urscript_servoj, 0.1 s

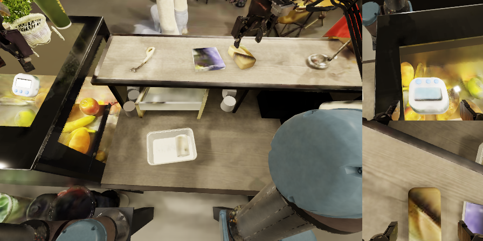R joints 84 -72 61 -79 -90 -24, 626 -233 375, 0 0 -100, -33 94 0, 87. L joints 93 -79 60 -51 -84 15, 447 488 432, -34 7 -94, 21 98 0, 88. Camera 109 21 747, 46 -1 -89, -1 -100 0
servoj([1.4746, -1.2544, 1.0689, -1.3759, -1.5730, -0.4202]) # right
rq_move(1) # right
servoj([1.6310, -1.3769, 1.0437, -0.8873, -1.4739, 0.2613]) # left
rq_move(0) # left

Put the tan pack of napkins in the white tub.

servoj([1.4685, -1.2475, 1.0971, -1.4090, -1.5702, -0.4242]) # right
rq_move(0) # right
